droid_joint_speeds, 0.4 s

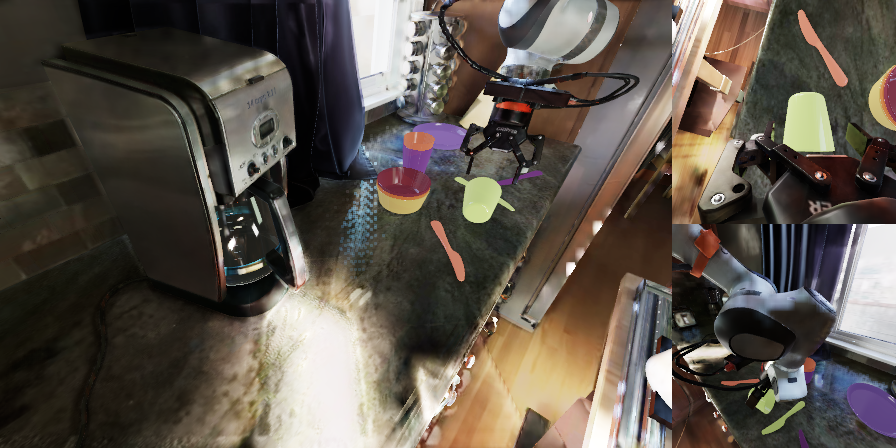R joints -25 1 -2 -134 21 116 35, 412 -127 86, -12 42 -90, 97 25 -1, 88. Camera 258 541 428, 52 -60 -61, -75 -67 1

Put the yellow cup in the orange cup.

[-0.08, 0.21, -0.01, 0.17, 0.11, -0.22, -0.12, 0.00]
